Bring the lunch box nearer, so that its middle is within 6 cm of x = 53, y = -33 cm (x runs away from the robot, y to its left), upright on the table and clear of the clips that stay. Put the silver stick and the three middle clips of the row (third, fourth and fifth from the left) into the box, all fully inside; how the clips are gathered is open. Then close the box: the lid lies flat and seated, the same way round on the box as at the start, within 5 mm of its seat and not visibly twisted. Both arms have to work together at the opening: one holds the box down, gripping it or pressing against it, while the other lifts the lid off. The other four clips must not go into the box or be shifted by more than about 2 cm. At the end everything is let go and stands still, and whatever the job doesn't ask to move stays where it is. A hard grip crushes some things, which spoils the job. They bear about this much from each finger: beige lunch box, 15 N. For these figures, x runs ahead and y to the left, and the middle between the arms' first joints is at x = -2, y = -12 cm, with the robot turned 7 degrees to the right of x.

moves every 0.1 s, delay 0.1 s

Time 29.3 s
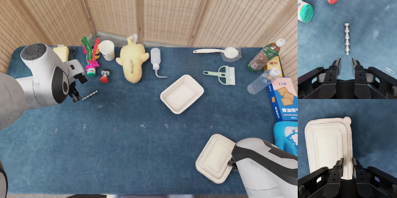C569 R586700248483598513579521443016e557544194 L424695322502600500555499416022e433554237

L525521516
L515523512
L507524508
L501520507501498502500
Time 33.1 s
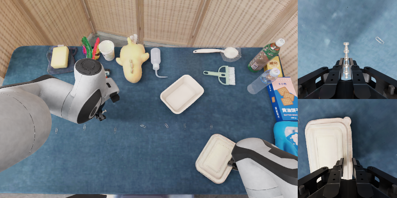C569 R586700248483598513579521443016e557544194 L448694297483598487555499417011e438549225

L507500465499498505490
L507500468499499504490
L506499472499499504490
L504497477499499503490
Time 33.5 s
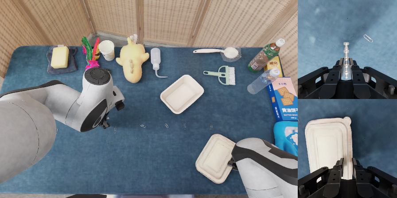C569 R586700248483598513579521443016e557544194 L450696291480597485555499417011e439549224

L502497480500499503490
L501497482
L501497482
L502497482500499503490
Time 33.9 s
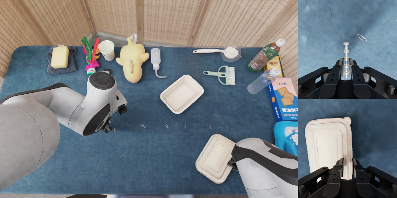C569 R586700248483598513579521443016e557544194 L452697287478596484556498417011e440549223

L502498482
L502497484
L500496486
L498495489
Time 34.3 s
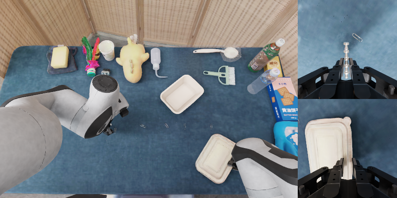C569 R586700248483598513579521443016e557544194 L453698285478596483556498417011e440549223

L497495490
L497495491
L497495491
L497495491
L497495491
L497495491
L498495492
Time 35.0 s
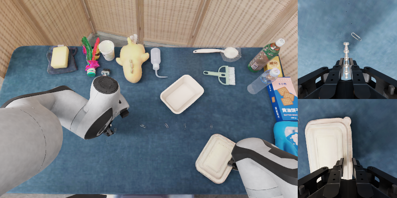C569 R586700248483598513579521443016e557544194 L453698284477596483556499417011e440549223

L499495494
L500496497
L499498499
hold
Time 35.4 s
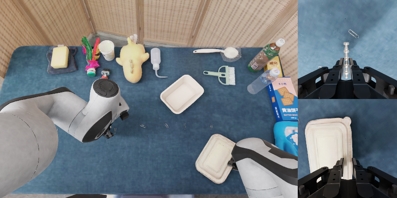C569 R586700248483598513579521443016e557544194 L453697282477596484556500417011e438548221

L498501501
L498501502
L499501502
L499501502
L499501502
L499501502
L499501502
L499501502
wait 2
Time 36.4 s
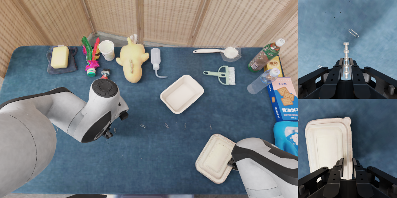C569 R586700248483598513579521443016e557544194 L452696282477596484557500417011e438547220

hold
L506503500
L511505498
L514508497500500499490
L515511496
L514514497
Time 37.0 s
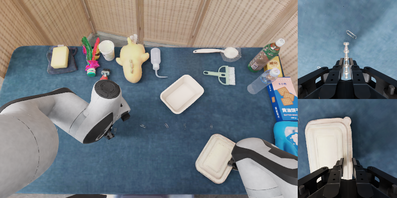C569 R586700248483598513579521443016e557544194 L454697281476596484555500417011e438548220

L512513498
L510514501
L509515503502498498490
L509514504502498498490
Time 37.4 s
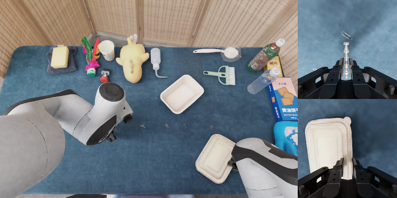C569 R586700248483598513579521443016e557544194 L455698280475595483555500416011e440548221

L508516504502498498490
L508516504501498498490
L508515504501498497490
L508512504501498497490
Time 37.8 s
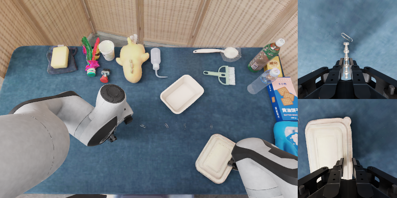C569 R586700248483598513579521443016e557544194 L455701280475595483555500417011e442549222

L508510505502499497490
L508508505502499497490
L508507505501499497490
L508507504501499497490
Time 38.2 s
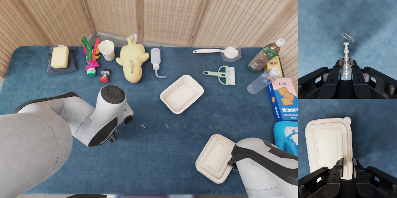C569 R586700248483598513579521443016e557544194 L455702280475595484555500417011e442549223

L508507504
L508507504501499497490
L507507504501499497490
L507507504501499497490
L505506504
L504505504
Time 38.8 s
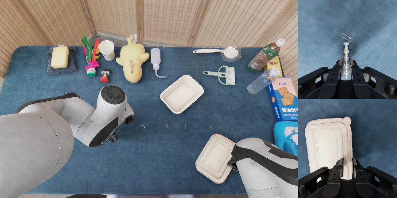C569 R586700248483598513579521443016e557544194 L456702280476596484556500417011e443550223

L504505504
L504505504
L504505504
L504505504
L504504504
L503504504
L501503503
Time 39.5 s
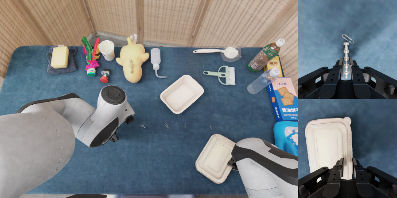C569 R586700248483598513579521443016e557544194 L457703280477596484557500418011e443550224

L500502502
L500501502
L500501502
L500501502
L500501502
L500501502
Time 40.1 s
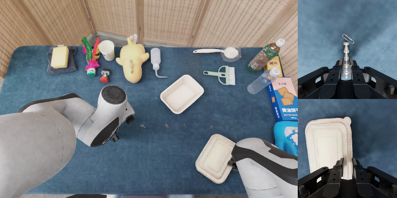C569 R586700248483598513579521443016e557544194 L457703280477596484557500418011e444550224

hold
hold
hold
hold
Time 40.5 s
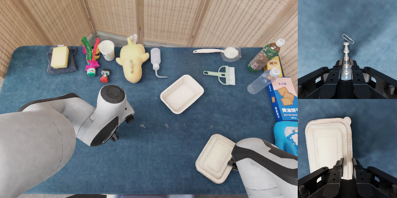C569 R586700248483598513579521443016e557544194 L457703281478596484556500417011e443550224

hold
L501494499
L501488500
L507481500
L512475501
L524473501
L535473501
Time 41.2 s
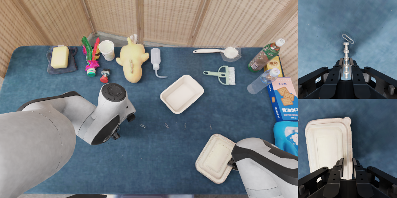C569 R586700248483598513579521443016e557544194 L460701283478597485555500417011e443550224

L532478499
L537484499499498502490
L538489499499497503490
L534492500499497503490
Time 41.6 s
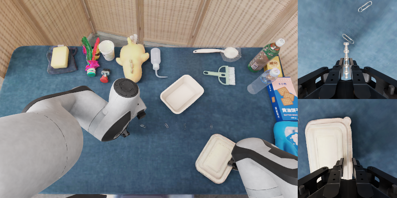C569 R586700248483598513579521443016e557544194 L470697284480597486554499416011e444550223

L534498502499497504490
L531501503498497504490
L527503503498497504490
L519501502498497504490
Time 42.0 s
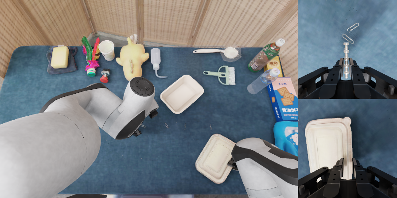C569 R586700248483598513579521443016e557544194 L481697285480597486554499416011e449552224

L514503501499497504490
L511503500499497503490
L508502499499497503490
L505502499499497503490
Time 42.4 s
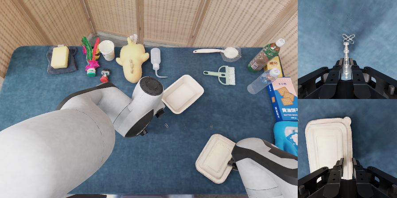C569 R586700248483598513579521443016e557544194 L486699286479597486554499416011e453554226

L503503499499497503490
L502503499500497503490
L502504499500497502490
L502504499500497502490
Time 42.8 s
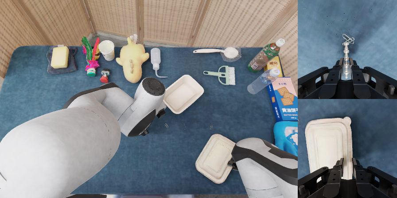C569 R586700248483598513579521443016e557544194 L487702286478596485554499416011e455556228

L502504499501497502490
L502502500501497502490
L502502500501498502490
L502502500501498502490
L502502500501498502490
L502502499501498502490
L502502499501498502490
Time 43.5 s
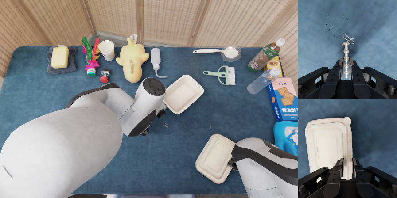C569 R586700248483598513579521443016e557544194 L487703286478596484555499416011e455556228

L501502499
L501502499
hold
hold
hold
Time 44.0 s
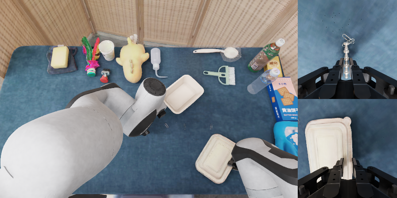C569 R586700248483598513579521443016e557544194 L487703286478596484555499417011e455556228

hold
hold
hold
hold
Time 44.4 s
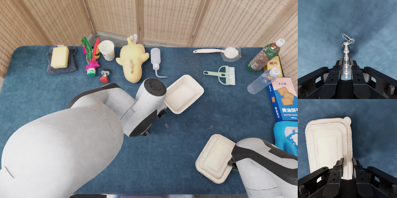C569 R586700248483598513579521443016e557544194 L488703286478596485556499417011e456556228

hold
L498501500
L498501500
L498501500
L499494500
L499486500
L507480500
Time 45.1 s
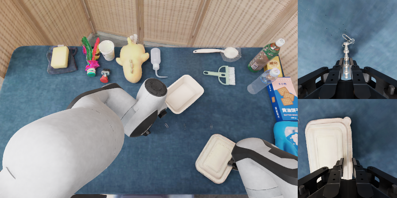C569 R586700248483598513579521443016e557544194 L488703286478596485556500417011e456556228

L513473500
L525472500
L535473499
L535476498
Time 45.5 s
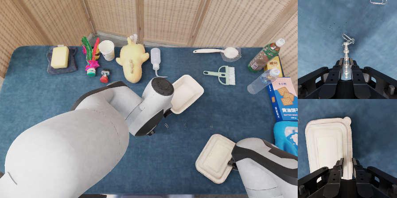C569 R586700248483598513579521443016e557544194 L495699286478596486556500417011e457557227

L538484498
L536491499
L533496500
L523496501
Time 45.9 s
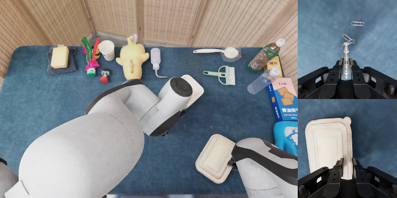C569 R586700248483598513579521443016e557544194 L507697285478597487555501416011e461558227

L518498502
L514498502
L512497502
L509497502
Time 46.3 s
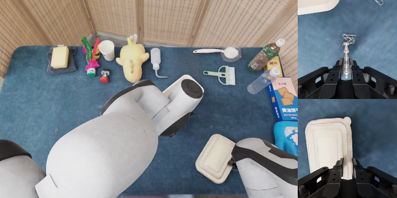C569 R586700248483598513579521443016e557544194 L513700285477596486555501416011e465562228

L505497501
L503497501
L501495501
L500497500
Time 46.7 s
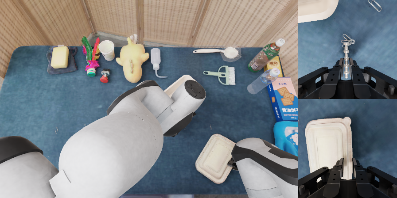C569 R586700248483598513579521443016e557544194 L515702286477596486555501416011e466563229

L499500499
L499502499
L499502499
L499502499
L498502498
L498501498
L498501498
L498501498
L498501498
L498501498
L498501498
L498501498
L498501498
L498501498
L498501498
L498494498
L498487499
L500477501
L501467503499498499490
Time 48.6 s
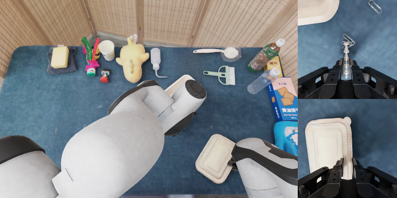C569 R586700248483598513579521443016e557544194 L515702286477596486555501417011e467563230

L507457514501498496490
L512448523503499493490
L515450532504499492490
L515455538503499492490
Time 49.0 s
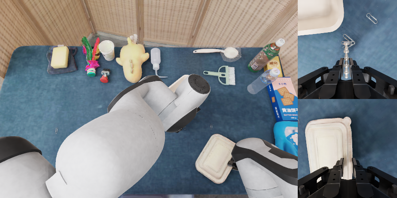C569 R586700248483598513579521443016e557544194 L520697290481598489556502417011e466563229

L510465532502500493490
L511474534501500494490
L514481536501501494490
L513485533501501495490
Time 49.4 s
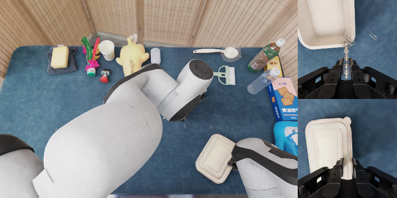C569 R586700248483598513579521443016e557544194 L525689301488599494558502418011e465563231

L517489537501502495490
L519490540501502495490
L517490537501502496490
L516490536501502496490
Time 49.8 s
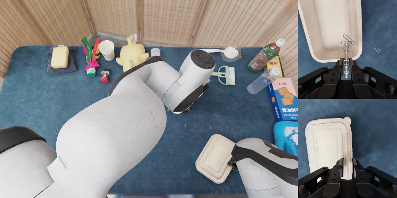C569 R586700248483598513579521443016e557544194 L531689311492600496558502418011e467567235

L515489532500502497490
L513488528499502497490
L510487524499502497490
L507488520499502498490
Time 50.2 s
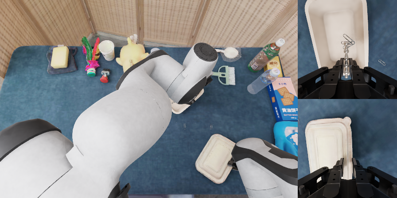C569 R586700248483598513579521443016e557544194 L535690317494600498557502418011e470572238

L505488517
L504489515
L502488512498502499490
L501489510498502499490
